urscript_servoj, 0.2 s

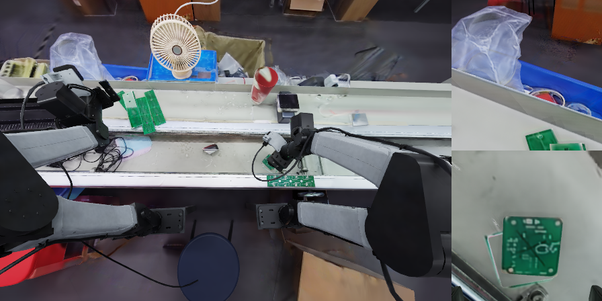R joints -6 88 33 -30 -6 -51, 220 -236 -24, 9 10 -99, 70 -71 0, 74. L joints 24 98 41 42 0 0, 433 424 148, 88 39 -26, 41 -91 0, 98. Camera 63 -1 559, 31 -4 -95, -4 -100 3
servoj([-0.1091, 1.5361, 0.5718, -0.5254, -0.1047, -0.8821]) # right
rq_move(62) # right
servoj([0.4196, 1.7054, 0.7195, 0.7247, 0.0065, 0.0000]) # left
rq_move(1) # left

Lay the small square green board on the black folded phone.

servoj([-0.0817, 1.6147, 0.5741, -0.4615, -0.0597, -0.8053]) # right
rq_move(0) # left
